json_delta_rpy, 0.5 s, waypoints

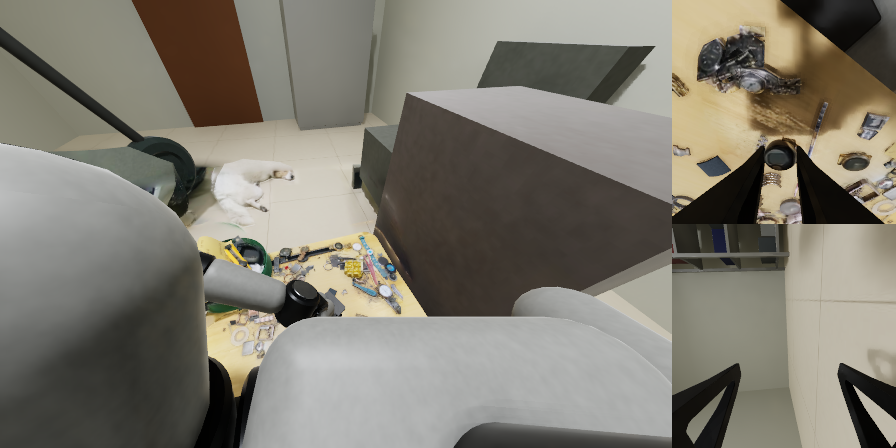R -250 -452 -122, -99 -1 -11, 11 -1 -99, 89. L 232 89 52, -1 0 -100, -72 70 1, 28. Base. Camera 64 59 629, 70 -1 -71, 0 -100 1

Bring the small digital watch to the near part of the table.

{"right": {"position": {"x": -0.2, "y": 0.0, "z": 0.1}}, "left": {"position": {"x": -9.0, "y": -3.4, "z": -21.8}, "rotation": {"roll": 0.3, "pitch": 0.0, "yaw": -0.3}, "grip": 0.23}, "base": {"forward": -0.1, "left": 0.0, "turn_left": 0.0}}
